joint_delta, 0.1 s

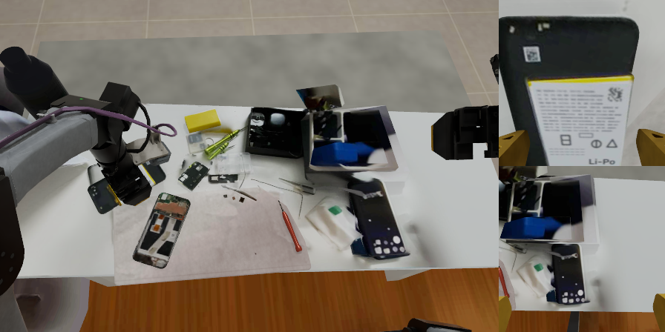R joints -13 77 97 -82 -5 -10, 279 -358 308, 47 -2 -88, -3 -100 0, 93. L joints -17 121 86 -56 0 41, 369 198 21, -1 0 -100, -85 -53 1, 70. Camera 54 -4 719, 43 -7 -90, -8 -100 4

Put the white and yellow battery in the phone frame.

L500500486518500497499
